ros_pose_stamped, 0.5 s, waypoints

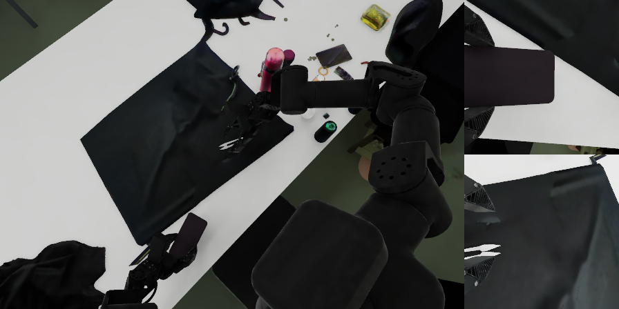R 412 -166 78, 14 60 -79, 85 -47 -21, 60. L 262 190 64, 1 -56 -83, -94 -28 18, 79. Camera 195 31 994, 18 -18 -97, -71 -71 0
right_pose: {position: {x: 0.4123, y: -0.1658, z: 0.0785}, orientation: {x: -0.831, y: -0.451, z: -0.216, w: 0.245}}
right_gripper: {position: 0.0595}
left_pose: {position: {x: 0.2624, y: 0.1904, z: 0.0641}, orientation: {x: 0.781, y: -0.551, z: 0.175, w: 0.237}}
left_gripper: {position: 0.0786}

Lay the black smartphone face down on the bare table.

right_pose: {position: {x: 0.4141, y: -0.1921, z: 0.0586}, orientation: {x: -0.808, y: -0.526, z: -0.213, w: 0.162}}
right_gripper: {position: 0.0519}
left_pose: {position: {x: 0.2462, y: 0.2026, z: 0.0382}, orientation: {x: 0.745, y: -0.628, z: 0.164, w: 0.154}}
left_gripper: {position: 0.0371}
